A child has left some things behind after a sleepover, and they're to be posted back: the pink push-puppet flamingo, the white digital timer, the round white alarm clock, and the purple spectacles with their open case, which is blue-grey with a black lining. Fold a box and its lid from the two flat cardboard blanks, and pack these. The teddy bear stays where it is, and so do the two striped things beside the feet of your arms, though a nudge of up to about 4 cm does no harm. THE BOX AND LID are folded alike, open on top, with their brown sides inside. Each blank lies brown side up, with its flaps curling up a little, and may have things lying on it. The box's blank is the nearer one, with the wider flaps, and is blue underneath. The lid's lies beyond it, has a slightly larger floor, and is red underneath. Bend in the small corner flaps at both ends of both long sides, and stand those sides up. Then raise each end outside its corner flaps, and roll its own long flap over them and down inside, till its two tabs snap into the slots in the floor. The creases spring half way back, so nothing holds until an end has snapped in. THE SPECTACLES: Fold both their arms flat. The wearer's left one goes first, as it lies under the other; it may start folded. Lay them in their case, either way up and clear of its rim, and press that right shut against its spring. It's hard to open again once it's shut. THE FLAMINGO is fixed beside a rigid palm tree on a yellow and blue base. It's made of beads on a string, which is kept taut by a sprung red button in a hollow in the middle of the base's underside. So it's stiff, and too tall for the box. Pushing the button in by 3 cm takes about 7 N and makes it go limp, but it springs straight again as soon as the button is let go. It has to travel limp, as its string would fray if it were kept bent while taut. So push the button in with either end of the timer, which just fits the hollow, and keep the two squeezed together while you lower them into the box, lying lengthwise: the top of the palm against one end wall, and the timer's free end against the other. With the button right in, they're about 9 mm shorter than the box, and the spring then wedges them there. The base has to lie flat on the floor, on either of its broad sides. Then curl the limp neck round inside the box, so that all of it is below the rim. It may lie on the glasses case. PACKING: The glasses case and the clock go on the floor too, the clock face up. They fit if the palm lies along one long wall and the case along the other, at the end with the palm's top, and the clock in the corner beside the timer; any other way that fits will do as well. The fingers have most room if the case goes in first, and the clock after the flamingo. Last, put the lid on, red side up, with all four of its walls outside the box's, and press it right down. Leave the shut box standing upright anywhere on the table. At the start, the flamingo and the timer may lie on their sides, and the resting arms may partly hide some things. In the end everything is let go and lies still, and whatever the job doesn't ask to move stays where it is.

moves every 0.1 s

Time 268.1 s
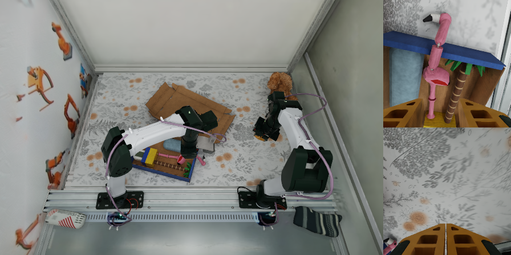C560 R572712355488599509583515446000 L495709339499600498490498401031

R496484491503500502500 L535513502502517496500
R496484491503500502500 L533511503502515496500
R496484491503500502500 L532511501502515497500
R496484491503500502500 L530512500502514497500
R497486493503500502500 L525511501502512498500
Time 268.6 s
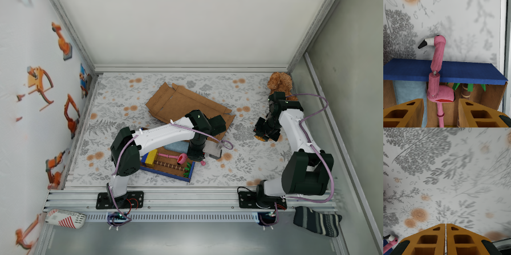C560 R572710354487599510583517446000 L503712338500600499475498403031

R498490496 L520511503502509498500
R499495499 L517512504502507497500
R500497501 L516514504501507497500
R500497502 L514517504501506498500
R500497502 L512520502501506499500
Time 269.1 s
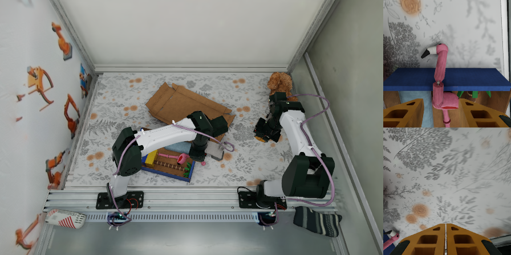C560 R571709353486598510583518447000 L505713338502600500470500405031

R500497502 L510519502500505500500
R500497502 L509516501500505500500
R500497502 L510513502500504500500
R500497502 L509513501500503500500
R500497502 L509513501500503500500
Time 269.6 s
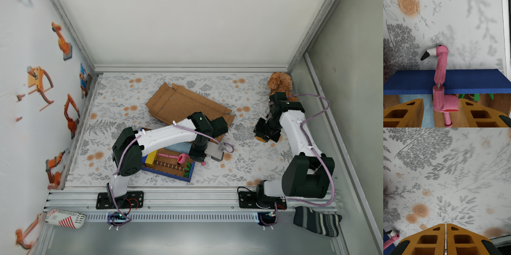C560 R571709353486598511583518447000 L505714338502600500468501405031

R500497502 L509513501500503500500
R500497502 L508513501500503501500
R500497502 L508513501500503501500
R500498502 L508513501500503501500
R500498502 L508513501500503501500
R500498502 L508513501500503501500
R500498501 L508513501500503501500
L508511501
L506505501
L504500501
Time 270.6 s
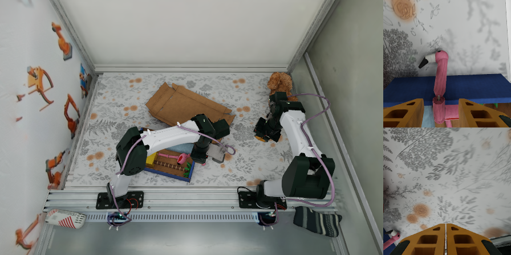C560 R571709353486598511583518447000 L507718338501600499466499406031

L503499501
L502498501
L502499500
L502499500
L502499500
L501499500
L501499500
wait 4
L500506500
L500512501
